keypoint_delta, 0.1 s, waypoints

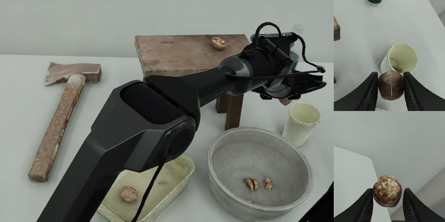R 546 518 675, 37 18 91, 80 -56 -21, 31. L 311 534 675, 48 68 56, 88 -39 -28, 27. Camera 718, 9 68 73, 99 -13 0

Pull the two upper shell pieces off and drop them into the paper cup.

R510498500518493496498508499 L521511502497495508516482510
